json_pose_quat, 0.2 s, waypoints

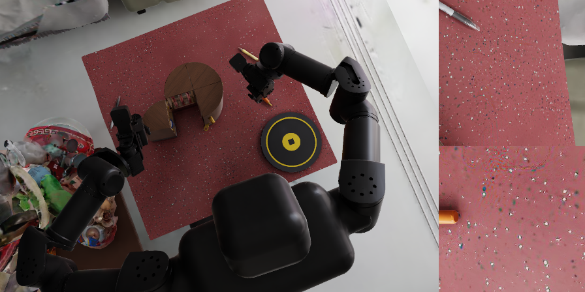R 413 -252 73, -6 -20 -98, 34 -92 17, 31. L 471 207 211, 64 -12 -76, -19 -98 0, 0. Camera 138 42 1349, 12 -5 -99, -38 -92 0
{"right": {"position": [0.413, -0.252, 0.073], "rotation": [0.097, 0.980, 0.168, -0.046], "gripper": 0.031}, "left": {"position": [0.471, 0.207, 0.211], "rotation": [0.031, 0.934, -0.090, 0.343], "gripper": 0.000}}

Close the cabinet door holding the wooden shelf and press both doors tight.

{"right": {"position": [0.413, -0.253, 0.072], "rotation": [0.099, 0.980, 0.169, -0.046], "gripper": 0.032}, "left": {"position": [0.446, 0.195, 0.207], "rotation": [0.042, 0.930, -0.103, 0.349]}}
